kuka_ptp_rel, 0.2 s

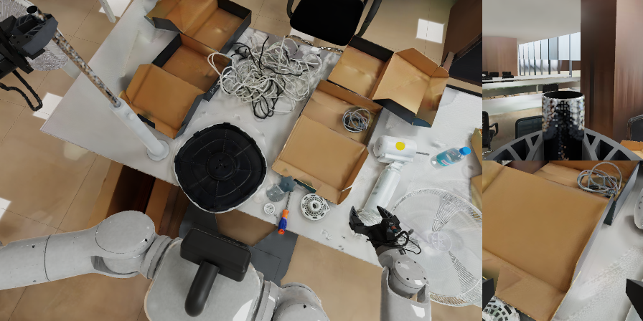R joints 13 30 -34 -113 59 13 24, 363 -413 221, 77 32 -56, 38 -92 0, 89. L joints -145 -38 136 -87 -115 13 -56, 353 486 731, 89 -45 8, -45 -89 0, 22. Camera 100 -35 1120, 29 12 -95, 37 -93 0

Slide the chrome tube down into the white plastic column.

L: PTP_REL {A1 -2.62, A2 -0.54, A3 5.92, A4 -3.50, A5 0.84, A6 -4.42, A7 0.22}
L: GRIP(0.0)
